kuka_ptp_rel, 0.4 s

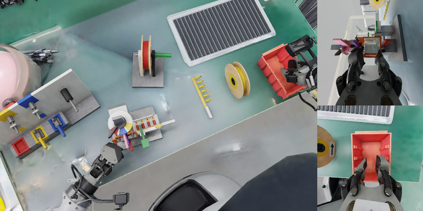R joints -136 -62 137 -116 -40 -10 45, 229 -540 66, 60 -12 -79, -19 -98 0, 25. L joints 79 -64 -64 -78 153 22 59, 356 51 102, 23 -97 1, 1 -1 -100, 34. Camera 224 2 891, 20 -16 -97, -62 -78 0

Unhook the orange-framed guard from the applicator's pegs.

R: GRIP(26.0)
L: PTP_REL {A1 0.33, A2 0.52, A3 -0.18, A4 -1.10, A5 -0.21, A6 -0.59, A7 -0.25}
L: GRIP(0.0)
